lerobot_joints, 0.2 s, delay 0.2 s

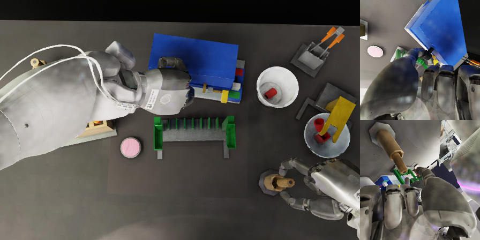R joints 68 -90 -17 117 -86 -17 18, 296 -208 132, -3 67 -74, -100 -3 1, 32, tips -54 -66 200, -50 -105 199, -29 -70 100, -9 -76 95, 9 -85 85. L joints 120 -15 -66 86 -132 -39 0, 495 33 158, 52 -14 -84, -7 -99 12, 18, tips -44 83 192, -42 109 192, -23 78 97, -4 79 90, 17 85 83. Camera 302 11 866, 16 1 -99, 4 -100 -1
{"right_j1.pos": 68.3, "right_j2.pos": -89.9, "right_j3.pos": -17.1, "right_j4.pos": 116.5, "right_j5.pos": -85.8, "right_j6.pos": -17.0, "right_j7.pos": 17.8, "right_grip.pos": 34, "right_thumb_x.pos": -53.9, "right_thumb_y.pos": -66.1, "right_thumb_z.pos": 200.1, "right_index_x.pos": -50.3, "right_index_y.pos": -105.3, "right_index_z.pos": 199.4, "right_middle_x.pos": -29.2, "right_middle_y.pos": -70.4, "right_middle_z.pos": 100.1, "right_ring_x.pos": -9.1, "right_ring_y.pos": -75.5, "right_ring_z.pos": 95.1, "right_little_x.pos": 8.5, "right_little_y.pos": -84.8, "right_little_z.pos": 84.6, "left_j1.pos": 120.4, "left_j2.pos": -15.1, "left_j3.pos": -65.5, "left_j4.pos": 85.8, "left_j5.pos": -131.9, "left_j6.pos": -38.7, "left_j7.pos": -0.3, "left_grip.pos": 18, "left_thumb_x.pos": -44.0, "left_thumb_y.pos": 83.0, "left_thumb_z.pos": 191.8, "left_index_x.pos": -42.1, "left_index_y.pos": 109.0, "left_index_z.pos": 192.0, "left_middle_x.pos": -23.4, "left_middle_y.pos": 77.6, "left_middle_z.pos": 97.3, "left_ring_x.pos": -3.7, "left_ring_y.pos": 78.9, "left_ring_z.pos": 90.5, "left_little_x.pos": 16.5, "left_little_y.pos": 85.3, "left_little_z.pos": 83.3}

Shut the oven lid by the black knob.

{"right_j1.pos": 68.3, "right_j2.pos": -89.9, "right_j3.pos": -17.1, "right_j4.pos": 116.5, "right_j5.pos": -85.8, "right_j6.pos": -17.0, "right_j7.pos": 17.8, "right_grip.pos": 36, "right_thumb_x.pos": -53.8, "right_thumb_y.pos": -66.5, "right_thumb_z.pos": 199.9, "right_index_x.pos": -50.1, "right_index_y.pos": -104.8, "right_index_z.pos": 199.2, "right_middle_x.pos": -29.2, "right_middle_y.pos": -70.4, "right_middle_z.pos": 100.1, "right_ring_x.pos": -9.1, "right_ring_y.pos": -75.5, "right_ring_z.pos": 95.1, "right_little_x.pos": 8.5, "right_little_y.pos": -84.8, "right_little_z.pos": 84.6, "left_j1.pos": 119.7, "left_j2.pos": -15.0, "left_j3.pos": -65.6, "left_j4.pos": 85.8, "left_j5.pos": -132.0, "left_j6.pos": -38.8, "left_j7.pos": -0.6, "left_grip.pos": 12, "left_thumb_x.pos": -44.3, "left_thumb_y.pos": 82.3, "left_thumb_z.pos": 192.1, "left_index_x.pos": -42.3, "left_index_y.pos": 109.4, "left_index_z.pos": 192.2, "left_middle_x.pos": -23.5, "left_middle_y.pos": 77.7, "left_middle_z.pos": 97.2, "left_ring_x.pos": -3.6, "left_ring_y.pos": 78.7, "left_ring_z.pos": 90.6, "left_little_x.pos": 16.5, "left_little_y.pos": 85.4, "left_little_z.pos": 83.3}
